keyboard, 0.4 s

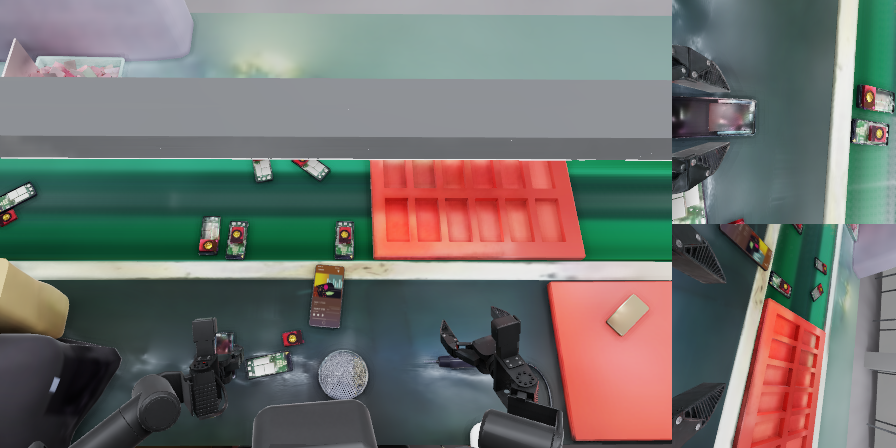R 298 1143 303, -23 59 78, 96 2 27, 108. L -259 1305 247, -4 88 48, 99 0 10, 62. Camera 1334, 1 91 41, 100 -1 0

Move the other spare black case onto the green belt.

L> d1 f10 s1 e1 z2
